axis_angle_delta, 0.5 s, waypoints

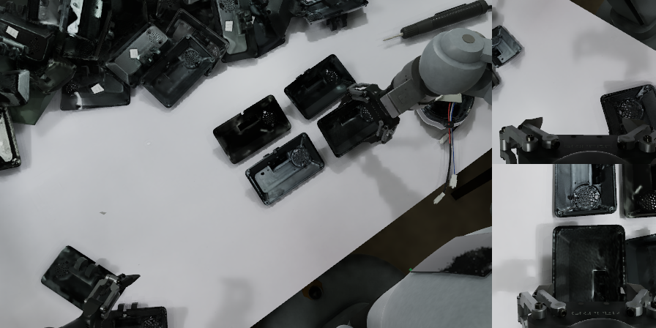R 365 -190 33, 25 24 -94, 96 0 26, 87. L 296 357 114, 8 -56 -82, -61 62 -49, 100. Camera 162 222 947, 27 -18 -95, -57 -82 0

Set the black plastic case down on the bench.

right position: -0.2 0.1 -1.1; rotation: 0.61 0.79 -0.08 0.7; gripper: 10.2
left position: -2.4 6.9 -4.6; rotation: 0.66 0.27 0.70 23.1; gripper: 10.1
